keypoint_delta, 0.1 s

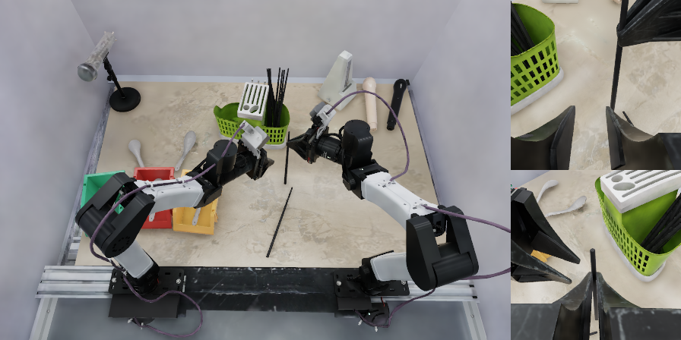R 103 769 495, -82 19 54, 57 13 81, 5. L 38 827 480, 75 27 61, 65 -8 -76, 30. Camera 975, 0 88 47, 100 0 0

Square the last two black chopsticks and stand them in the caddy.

R517459509499478502493474495 L500501489488535500475539500
